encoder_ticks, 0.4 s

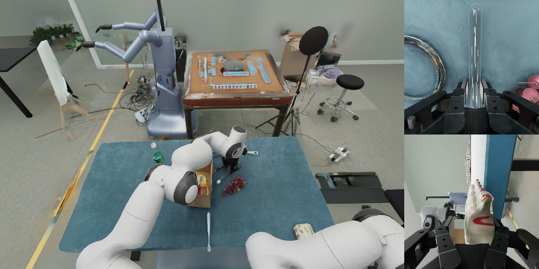R joints -73 52 -25 -131 71 73 -141, 157 -540 17, 95 31 -2, -2 -1 -100, 53. L joints -27 61 -15 -63 15 113 -44, 593 -176 21, -12 11 -99, -69 -73 0, 19. Camera -117 -55 1086, 69 4 -72, 2 -100 -3
1212,2636,1759,557,2860,2875,443,53,1739,2738,1882,1336,2222,3328,1546,19

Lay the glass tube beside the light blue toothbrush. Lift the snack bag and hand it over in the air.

1212,2637,1759,557,2860,2875,443,25,1739,2726,1881,1331,2215,3318,1549,0
